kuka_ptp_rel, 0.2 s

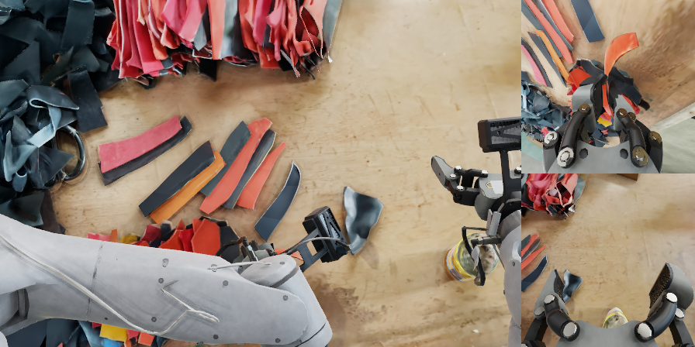R joints -88 -80 92 -125 -76 -3 63, 462 -237 205, 81 14 -57, 16 -99 -2, 121. L joints 14 -69 12 -112 44 38 -87, 309 58 105, 31 12 -94, -81 -50 -33, 2. Camera 191 50 1025, 27 1 -96, 4 -100 0

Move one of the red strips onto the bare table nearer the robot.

L: PTP_REL {A1 -0.34, A2 -4.01, A3 0.84, A4 0.39, A5 -1.44, A6 2.52, A7 -0.57}
L: GRIP(0.0)
